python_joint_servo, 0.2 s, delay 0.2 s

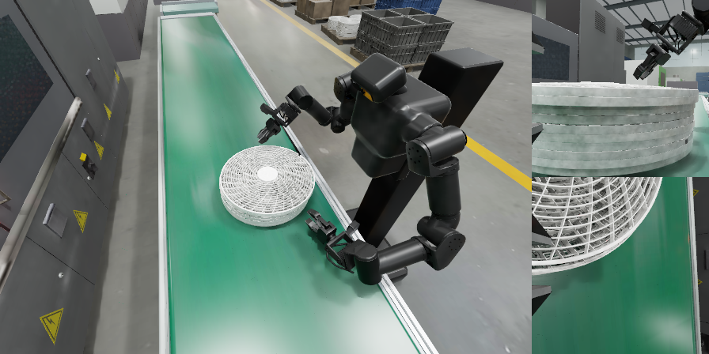R joints 14 -16 -33 -143 -34 89 -2, 372 -399 177, 69 -8 -72, -12 -99 0, 35. L joints 11 30 -2 -92 -88 -66 30, 310 112 126, 32 -95 0, -1 0 -100, 61. Camera 655 615 973, -20 -66 -72, -95 30 0
right.servo_j([0.252, -0.279, -0.572, -2.498, -0.595, 1.554, -0.039])
right.gripper.move(0.035)
left.servo_j([0.189, 0.523, -0.028, -1.606, -1.537, -1.156, 0.526])
left.gripper.move(0.061)

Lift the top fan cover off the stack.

right.servo_j([0.259, -0.295, -0.582, -2.482, -0.684, 1.538, -0.114])
right.gripper.move(0.034)
left.servo_j([0.184, 0.524, -0.031, -1.607, -1.537, -1.156, 0.526])
left.gripper.move(0.060)
